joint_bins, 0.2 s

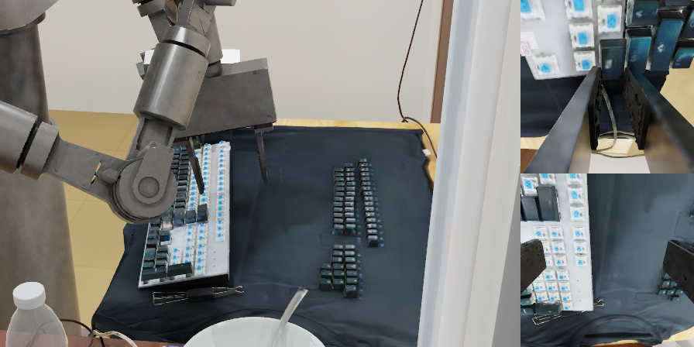R joints 154 -97 -129 -93 41 134 -37, 387 -86 112, 17 3 -99, 97 15 17, 90. L joints -113 -98 166 -122 -34 146 -19, 272 199 47, -5 24 -97, -99 -17 1, 15. Camera 573 -1208 713, -11 88 -46, 99 13 0

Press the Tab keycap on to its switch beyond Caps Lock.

128 128 128 128 128 128 128 244 129 128 128 128 129 129 130 75
